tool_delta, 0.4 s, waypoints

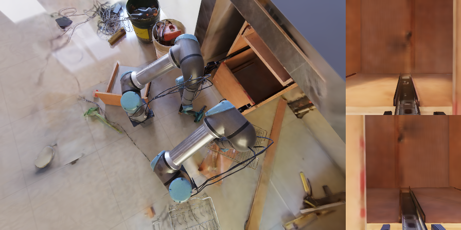R 507 904 313, 87 0 49, 0 -100 0, 43. L 328 900 629, 88 0 48, 0 100 0, 43. Camera 1309, 1 96 27, 100 -1 0

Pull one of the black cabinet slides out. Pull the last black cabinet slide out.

R499501489500500500459 L500500489499500500459
